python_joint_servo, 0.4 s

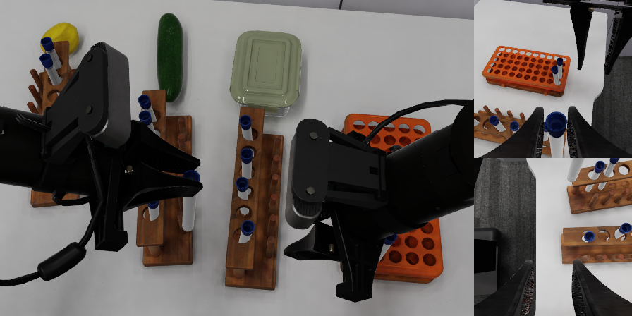R joints 25 81 -66 30 66 -66, 206 -66 253, -1 53 -85, 100 -1 -2, 24. L joints -25 73 -55 -59 51 83, 234 43 296, 18 -82 -55, -98 -22 0, 15. Camera 11 -25 739, 49 5 -87, 9 -100 0
right.servo_j([0.440, 1.421, -1.157, 0.524, 1.152, -1.158])
right.gripper.move(0.024)
left.servo_j([-0.436, 1.275, -0.963, -1.034, 0.887, 1.443])
left.gripper.move(0.015)

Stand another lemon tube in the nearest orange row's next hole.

right.servo_j([0.507, 1.453, -1.212, 0.508, 1.152, -1.095])
right.gripper.move(0.025)
left.servo_j([-0.470, 1.321, -0.976, -1.134, 0.975, 1.580])
left.gripper.move(0.000)
